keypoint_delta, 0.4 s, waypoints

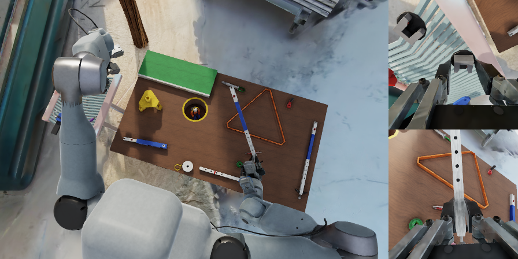R 271 1247 181, 20 60 78, 88 -46 14, 14. L -412 1174 470, -27 94 -21, 59 -1 -80, 35. Camera 1541, 0 97 24, 100 0 0

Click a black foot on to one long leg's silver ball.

R439481508481448534450453535 L583467476583483484621497421
